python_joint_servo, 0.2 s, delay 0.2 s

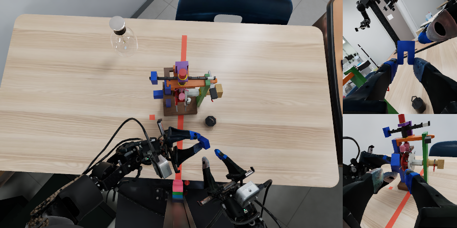R joints -45 33 -23 103 17 4 46, 165 -79 211, 86 51 7, 51 -83 -21, 31. L joints -6 -29 52 75 18 0 -55, 201 -51 197, 25 -94 22, -76 -33 -57, 23. Camera 143 19 762, 22 1 -98, 6 -100 0
right.servo_j([-0.780, 0.568, -0.401, 1.791, 0.294, 0.072, 0.805])
right.gripper.move(0.031)
left.servo_j([-0.110, -0.503, 0.904, 1.316, 0.319, -0.003, -0.964])
left.gripper.move(0.023)

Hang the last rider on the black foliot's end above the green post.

right.servo_j([-0.739, 0.536, -0.412, 1.801, 0.299, 0.061, 0.755])
left.servo_j([-0.110, -0.502, 0.904, 1.315, 0.319, -0.003, -0.966])
left.gripper.move(0.000)
